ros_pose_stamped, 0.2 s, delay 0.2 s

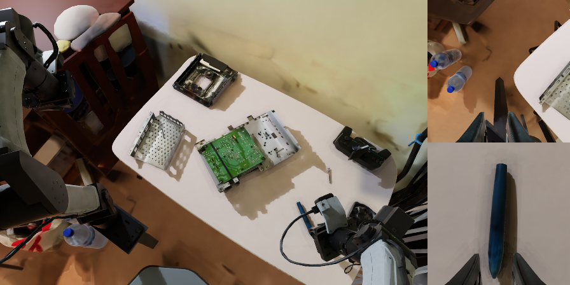R 268 -232 37, 18 41 -90, 83 -55 -9, 26. L 155 431 211, 13 14 -98, 74 -68 0, 18. Camera 34 -71 789, 36 23 -90, 54 -84 0
right_pose: {position: {x: 0.2675, y: -0.2318, z: 0.0368}, orientation: {x: -0.863, y: -0.451, z: -0.178, w: 0.143}}
right_gripper: {position: 0.0260}
left_pose: {position: {x: 0.1546, y: 0.4311, z: 0.2107}, orientation: {x: -0.912, y: -0.400, z: -0.087, w: 0.037}}
left_gripper: {position: 0.0183}

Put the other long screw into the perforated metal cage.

right_pose: {position: {x: 0.3330, y: -0.2265, z: 0.0747}, orientation: {x: -0.923, y: -0.359, z: -0.116, w: 0.072}}
right_gripper: {position: 0.0256}
left_pose: {position: {x: 0.1546, y: 0.4310, z: 0.2106}, orientation: {x: -0.912, y: -0.400, z: -0.087, w: 0.037}}
left_gripper: {position: 0.0185}
